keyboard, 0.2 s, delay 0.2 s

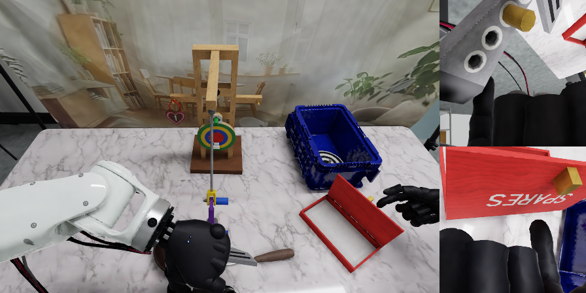R 448 571 330, -93 15 33, -15 -99 1, 41, tips -24 -129 201, -10 -177 196, -30 -138 94, -13 -137 83, 2 -129 80. L -20 474 105, 0 95 -31, 100 0 -1, 51, tips -46 133 192, -34 190 187, -29 139 86, -18 136 76, 1 131 70. Camera 708, 0 73 68, 100 0 0

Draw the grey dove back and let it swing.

R> x1 L> x11
